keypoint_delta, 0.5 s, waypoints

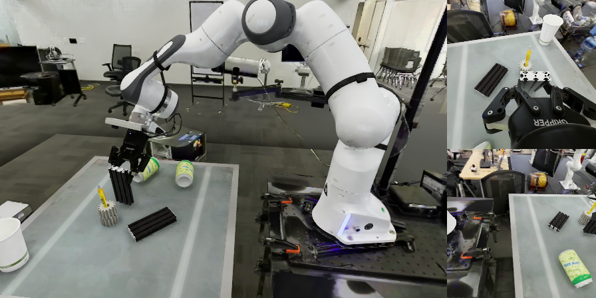R -327 465 664, -27 72 -64, -93 -2 36, 61. Camera 573, 1 47 88, 100 -1 0

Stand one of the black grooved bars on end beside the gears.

R504515498466496511542500481
